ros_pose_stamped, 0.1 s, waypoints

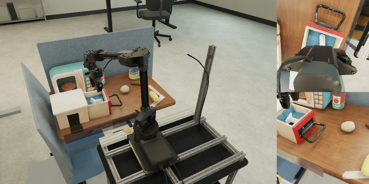R 266 129 138, -1 -2 -100, -97 -25 1, 48. Camera -517 258 652, 75 -33 -57, -40 -92 0
pose: {position: {x: 0.2662, y: 0.1289, z: 0.1383}, orientation: {x: 0.790, y: -0.613, z: 0.003, w: 0.009}}
gripper: {position: 0.0476}

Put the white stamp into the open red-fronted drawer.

pose: {position: {x: 0.2668, y: 0.1297, z: 0.1473}, orientation: {x: 0.798, y: -0.603, z: 0.007, w: -0.003}}
gripper: {position: 0.0486}
